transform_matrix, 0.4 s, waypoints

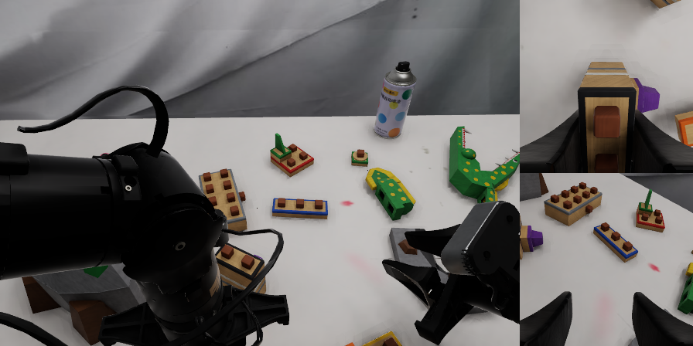R 270 -175 104, 67 57 -48, 70 -70 13, 44. L 166 57 96, 1 2 -100, 11 -99 -2, 31. Camera 27 -15 471, 73 4 -68, 0 -100 -5
right matrix: 0.257 0.700 0.667 0.270 0.423 -0.702 0.573 -0.175 0.869 0.135 -0.476 0.104; gripper: 0.044
left matrix: 0.994 0.110 0.013 0.166 0.109 -0.994 0.018 0.057 0.015 -0.017 -1.000 0.096; gripper: 0.031

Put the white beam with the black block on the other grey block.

right matrix: 0.257 0.699 0.668 0.270 0.423 -0.702 0.573 -0.175 0.869 0.135 -0.476 0.104
left matrix: 0.971 -0.237 0.036 0.176 -0.237 -0.971 0.011 0.060 0.032 -0.019 -0.999 0.102; gripper: 0.020
